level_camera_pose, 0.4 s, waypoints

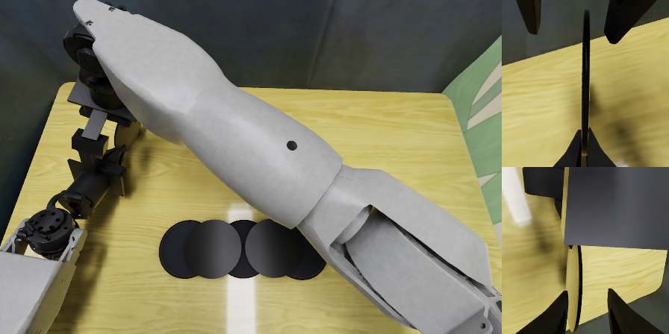R -267 423 281, -40 92 5, -91 -40 12, 33. L -289 509 261, 18 36 91, 94 20 -27, 4. Camera 547, 0 92 40, 100 0 0
R433606320460592505409460512033 L428627315518536591594520473004

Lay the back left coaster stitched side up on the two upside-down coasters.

R441591309448586503415448508032 L426619310515533593592529475000
